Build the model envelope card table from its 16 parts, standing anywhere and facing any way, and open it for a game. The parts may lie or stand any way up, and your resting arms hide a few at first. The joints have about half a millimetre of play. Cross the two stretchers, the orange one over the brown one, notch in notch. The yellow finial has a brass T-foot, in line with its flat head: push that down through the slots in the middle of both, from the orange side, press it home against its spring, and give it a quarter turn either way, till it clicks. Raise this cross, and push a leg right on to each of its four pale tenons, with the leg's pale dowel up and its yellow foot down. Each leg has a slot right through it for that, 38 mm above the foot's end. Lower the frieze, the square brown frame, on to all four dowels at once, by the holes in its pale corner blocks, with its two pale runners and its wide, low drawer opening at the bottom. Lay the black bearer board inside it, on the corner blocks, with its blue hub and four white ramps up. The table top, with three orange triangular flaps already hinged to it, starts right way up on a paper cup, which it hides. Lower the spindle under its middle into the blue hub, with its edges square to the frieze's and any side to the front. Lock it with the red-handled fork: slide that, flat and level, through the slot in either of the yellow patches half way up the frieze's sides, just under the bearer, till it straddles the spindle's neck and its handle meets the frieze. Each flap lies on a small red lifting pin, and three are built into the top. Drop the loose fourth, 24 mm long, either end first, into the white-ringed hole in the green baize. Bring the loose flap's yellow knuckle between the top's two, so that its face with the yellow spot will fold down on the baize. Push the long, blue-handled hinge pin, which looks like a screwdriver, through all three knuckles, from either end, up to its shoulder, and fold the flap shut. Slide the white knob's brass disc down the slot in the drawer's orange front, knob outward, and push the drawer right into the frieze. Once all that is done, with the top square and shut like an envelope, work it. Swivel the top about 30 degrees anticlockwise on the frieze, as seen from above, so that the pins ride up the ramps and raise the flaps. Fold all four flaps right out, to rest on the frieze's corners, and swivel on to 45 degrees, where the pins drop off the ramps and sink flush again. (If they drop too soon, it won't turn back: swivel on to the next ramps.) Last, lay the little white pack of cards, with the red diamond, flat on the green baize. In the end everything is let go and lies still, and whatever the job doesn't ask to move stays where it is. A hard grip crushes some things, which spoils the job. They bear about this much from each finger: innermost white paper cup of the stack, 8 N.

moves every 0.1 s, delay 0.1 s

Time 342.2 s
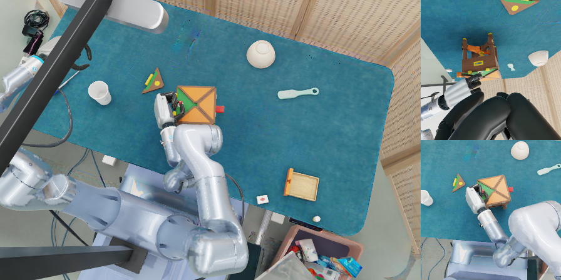C573 R475762364543577548426500567009e497686308 L405738388576565490521489597014e358647317

R499503501
R499504500
R500505499
R501505499
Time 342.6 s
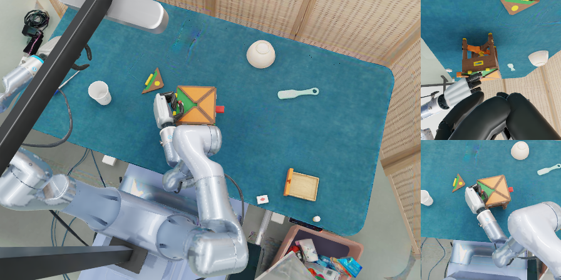C573 R475762364543577548426500567009e496687307 L405738388576565490521489597014e358647317

R501506500
R501506500
R501504500
R501503499
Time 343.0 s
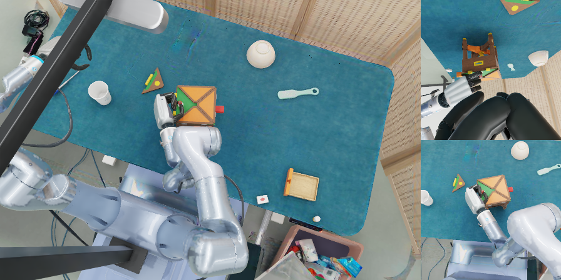C573 R475764364543576548426500567009e496688307 L405738388576565490521489597014e358647317

R501503499
R501503499
R501503499
R500502499
R500502499
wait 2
